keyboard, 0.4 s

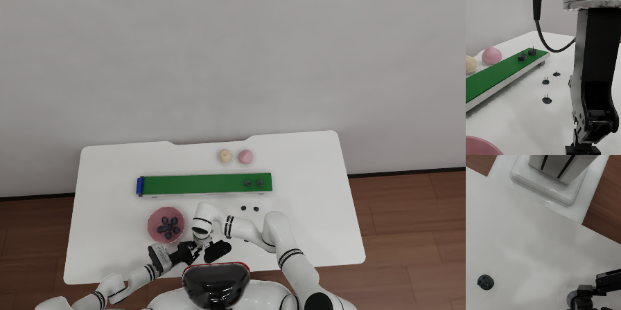R -141 1224 154, -13 99 -9, -84 -16 -52, 1. L -154 1238 146, 71 53 47, 55 0 -83, 23. Camera 1296, -1 92 40, 100 1 0

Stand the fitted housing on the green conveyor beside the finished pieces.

R> d2 f1 x1 L> f1 x6
